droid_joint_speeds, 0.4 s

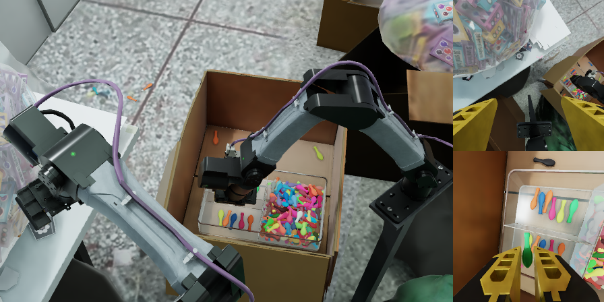R joints 53 130 72 -17 19 91, 299 -4 -84, 40 -2 -92, -60 -76 -25, 14. L joints 12 78 98 -83 7 10, 277 349 303, 46 -2 -89, 0 -100 2, 93. Camera -279 463 1094, 47 -38 -80, -63 -78 0

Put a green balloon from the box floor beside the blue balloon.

[-0.02, 0.19, 0.00, 0.28, -0.06, -0.06, 1.00, 0.00, 0.00, 0.00, 0.00, 0.00, 0.00, 0.00]
